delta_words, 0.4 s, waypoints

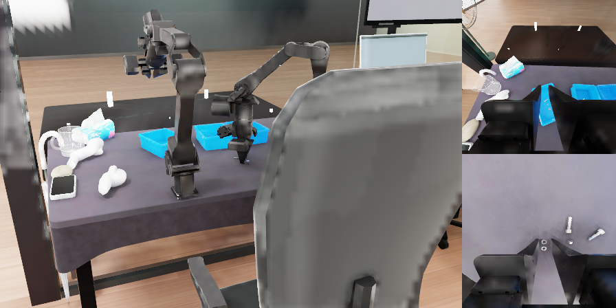R 42 504 1288, -1 100 -1, 24 1 97, 20. L -265 242 1385, -29 64 71, 93 1 37, 12. Camera 521, 0 35 94, 100 0 0

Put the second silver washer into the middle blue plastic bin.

R right 1 down 5 tipaway 0 close 16 L right 0 open 1
